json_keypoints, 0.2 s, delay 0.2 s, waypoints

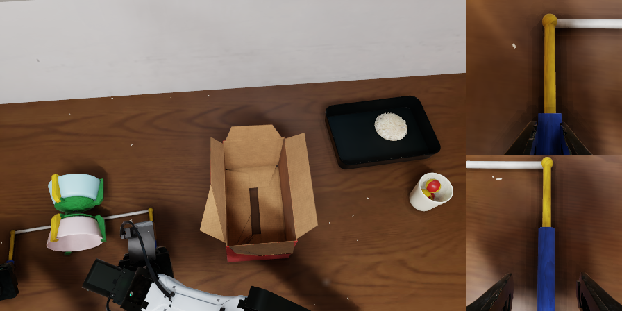R 285 181 46, 61 8 -79, 11 -99 -1, 42. L 286 515 16, 63 7 -77, 11 -99 0, 14. Camera 69 3 896, 47 -3 -88, -8 -100 -1
{"right": {"points": [211.0, 171.7, 140.7, 281.0, 212.0, 46.6, 288.1, 150.1, 46.0]}, "left": {"points": [210.0, 506.8, 108.9, 287.9, 498.2, 16.4, 284.0, 532.3, 16.3]}}

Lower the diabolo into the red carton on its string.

{"right": {"points": [238.9, 177.0, 124.8, 310.5, 216.4, 31.5, 317.1, 154.2, 31.3]}, "left": {"points": [208.7, 507.6, 108.3, 286.5, 504.5, 16.5, 284.4, 524.4, 16.2]}}
